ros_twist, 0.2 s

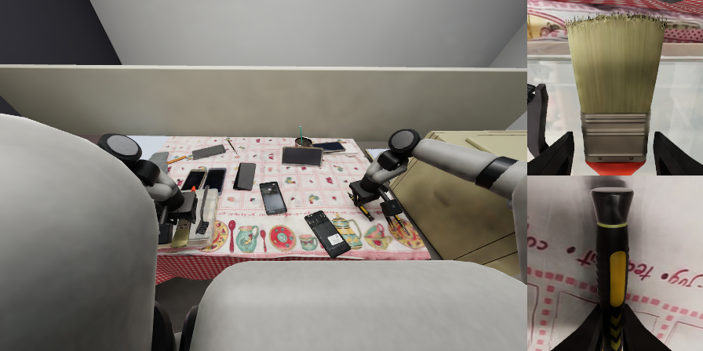R 424 -283 12, 0 -1 -100, -29 96 -1, 12. L 322 292 66, 0 -1 -100, -8 100 -1, 51. Base. Camera 63 61 508, 71 0 -70, 0 -100 0

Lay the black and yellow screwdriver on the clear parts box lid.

right_twist: {linear: {x: -0.006, y: 0.026, z: 0.013}, angular: {x: 0.13, y: 0.05, z: -0.05}}
right_gripper: {position: 0.000}
left_twist: {linear: {x: -0.012, y: -0.011, z: 0.014}, angular: {x: -0.03, y: 0.06, z: -0.03}}
left_gripper: {position: 0.053}
cmd_vel: {linear: {x: 0.000, y: 0.000}, angular: {z: 0.00}}
